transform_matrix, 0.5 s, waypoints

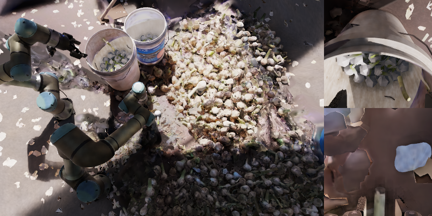R 535 32 28, 0 0 -100, 10 99 0, 36. L 374 361 426, 48 -2 -88, 3 100 -1, 88. Camera 448 -375 1352, 14 23 -96, 86 -52 0
right matrix: -0.995 0.103 -0.002 0.535 0.103 0.995 -0.004 0.032 0.001 -0.004 -1.000 0.028; gripper: 0.036
left matrix: -0.878 0.026 0.477 0.374 0.017 1.000 -0.024 0.361 -0.478 -0.013 -0.878 0.426; gripper: 0.088

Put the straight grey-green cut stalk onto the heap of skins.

right matrix: -0.995 0.105 -0.002 0.536 0.105 0.995 -0.004 0.031 0.002 -0.004 -1.000 0.012; gripper: 0.032
